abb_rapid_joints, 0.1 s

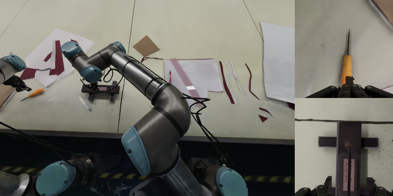R joints 134 -38 48 -100 -90 -45, 494 318 98, 0 0 -100, -100 0 0, 67. L joints 122 -62 93 -121 -90 85, 464 800 70, 0 0 -100, 79 61 0, 0. Camera 114 -17 782, 40 2 -92, 3 -100 0
T_ROB_R: MoveAbsJ [134.3,-38.1,48.0,-99.7,-90.1,-45.5], vmax, fine, tool0;
T_ROB_R: g_MoveTo 67.0;
T_ROB_L: MoveAbsJ [122.2,-62.1,93.5,-121.3,-90.0,84.7], vmax, fine, tool0;
T_ROB_L: g_MoveTo 0.1;

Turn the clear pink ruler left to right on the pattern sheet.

T_ROB_R: MoveAbsJ [134.4,-38.8,45.9,-96.9,-90.1,-45.4], vmax, fine, tool0;
T_ROB_R: g_MoveTo 67.7;
